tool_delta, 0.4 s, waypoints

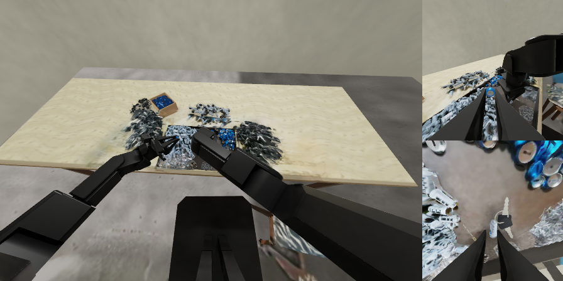R -21 590 263, 0 100 1, 84 0 -54, 19. L -158 448 264, 82 1 58, 58 0 -82, 15. Base. Camera 614, 0 87 50, 100 0 0

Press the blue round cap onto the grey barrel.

R500501505500500500501 L500500500500500500485 B500500500
